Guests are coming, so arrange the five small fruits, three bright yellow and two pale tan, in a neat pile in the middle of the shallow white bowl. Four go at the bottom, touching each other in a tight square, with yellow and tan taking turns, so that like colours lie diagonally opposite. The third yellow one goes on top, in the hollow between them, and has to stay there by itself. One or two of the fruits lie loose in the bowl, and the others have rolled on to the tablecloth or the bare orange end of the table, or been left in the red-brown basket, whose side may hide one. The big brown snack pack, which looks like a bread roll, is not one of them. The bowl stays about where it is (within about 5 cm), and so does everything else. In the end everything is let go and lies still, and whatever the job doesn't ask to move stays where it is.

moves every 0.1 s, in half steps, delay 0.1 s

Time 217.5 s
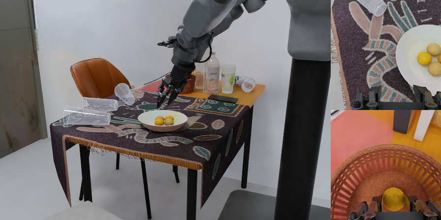C518 R523616720491588547598498521037e600499659 L497586533465588532568500573055e538478433

R505378480500500502494 L469500397501494504500
R498378451499490504504 L474504426504494503500
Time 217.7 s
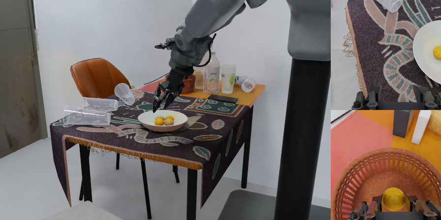C518 R523606717491588547598498522037e604494663 L494585522463587533567500574055e545475426

R494396421499482504500 L477512443
R491444386500470502500 L488512470
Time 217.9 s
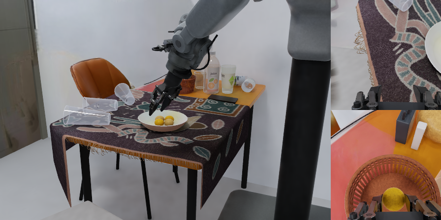C518 R522595711488588547597499525037e610487668 L491586516462586533565500576055e549473423

R487482371500462500500 L496506485
R490506360500460498500
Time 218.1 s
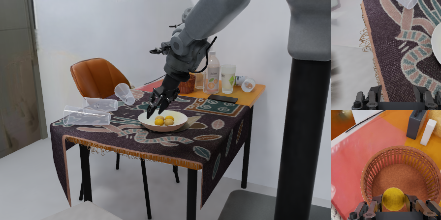C518 R520590700482587545593500536037e613484670 L490587513462586533565500576055e550473422

R490510360500460500500
R489510357500460500500
